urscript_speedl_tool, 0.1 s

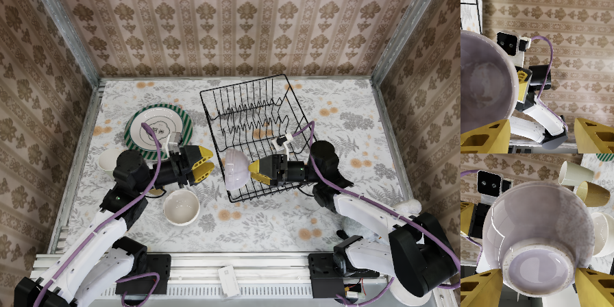R 58 758 372, -99 9 7, 10 98 19, 54. L -56 681 363, 95 0 32, -3 -100 8, 43. Camera 992, 0 87 49, 100 0 0

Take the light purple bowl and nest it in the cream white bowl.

speedl(in_tool([0.000, 0.000, 0.000, 0.00, 0.00, 0.00]), a=5) # right
rq_move(219) # right
speedl(in_tool([0.000, 0.000, 0.000, 0.00, 0.00, 0.00]), a=5) # left
rq_move(134) # left
